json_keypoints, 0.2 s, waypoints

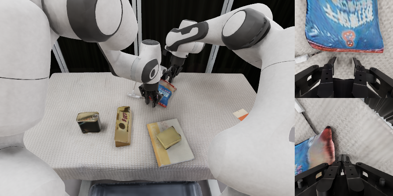R 700 -147 22, -15 22 -96, 65 -72 -26, 1. L 513 -25 19, -1 0 -100, -61 -80 0, 32. Camera -141 -16 669, 73 1 -69, 0 -100 -2
{"right": {"points": [717.9, -173.7, 137.3, 693.5, -139.5, 24.4, 707.4, -154.8, 18.8]}, "left": {"points": [514.1, -24.8, 139.3, 497.7, -45.8, 19.4, 529.3, -4.3, 19.2]}}

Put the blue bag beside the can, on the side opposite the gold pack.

{"right": {"points": [717.8, -173.7, 137.3, 694.0, -140.0, 24.2, 706.9, -154.3, 19.0]}, "left": {"points": [522.3, -30.6, 140.3, 505.6, -51.6, 20.5, 537.2, -10.2, 20.2]}}
